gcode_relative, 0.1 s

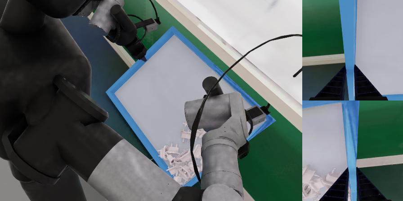R 431 -257 165, 51 3 -86, -7 -99 -7, 18. L 408 228 155, 51 3 -86, -7 -99 -8, 18. Camera -44 -566 955, 34 56 -75, 85 -52 0

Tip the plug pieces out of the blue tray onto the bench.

T1 G91 G1 X1.1 Y-3.7 Z2.6 A0.0 B-1.4 C0.0 S0.0
T2 G91 G1 X1.8 Y-3.7 Z2.8 A0.2 B-1.2 C0.0 S0.0
